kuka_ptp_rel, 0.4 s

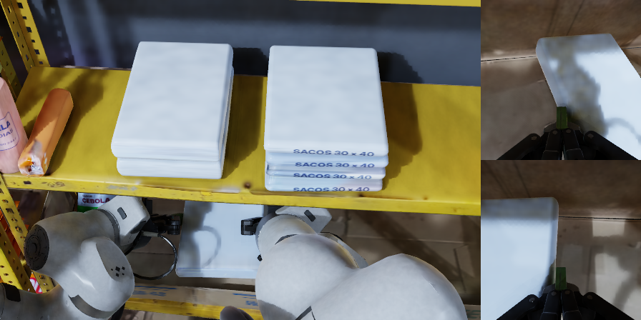R joints -108 -39 131 -134 -14 203 56, 605 -43 106, 70 8 -71, 5 -100 -7, 0. L joints -126 -55 117 -139 -7 204 44, 614 139 100, 59 -53 -61, -39 -85 36, 0. Camera -108 -5 1101, 66 2 -75, 1 -100 -2

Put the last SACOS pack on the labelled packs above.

R: PTP_REL {A1 -0.80, A2 0.74, A3 1.50, A4 -0.35, A5 2.70, A6 0.03, A7 -3.00}
R: GRIP(0.4)
L: PTP_REL {A1 0.02, A2 -0.06, A3 0.08, A4 -0.19, A5 0.16, A6 0.24, A7 -0.01}
